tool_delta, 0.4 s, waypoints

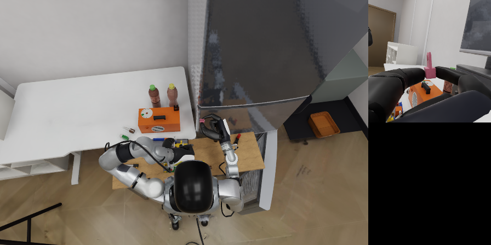R 82 858 458, -91 -30 30, 36 -17 92, 13, tips -19 107 184, -18 134 192, -18 101 111, -38 101 107, -57 105 101. L -39 848 336, -14 62 78, 73 59 -34, 34, tips 10 97 191, 12 147 196, 12 102 112, 31 108 109, 50 113 101. Camera 1120, -1 89 46, 100 1 0

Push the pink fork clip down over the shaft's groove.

R481495489493520534487t500499500r500500500 L485540509501508529507t500501500i500499500
